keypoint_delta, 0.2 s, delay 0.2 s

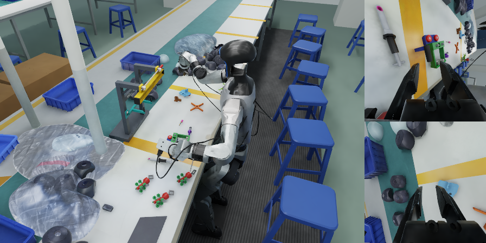R 1 758 1417, -8 85 52, 77 39 -52, 25. L -30 817 816, -13 63 77, 37 -69 62, 37. Camera 893, 0 63 78, 100 0 0

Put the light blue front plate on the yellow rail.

R514556487532530459520513451 L500500500502497503499504497
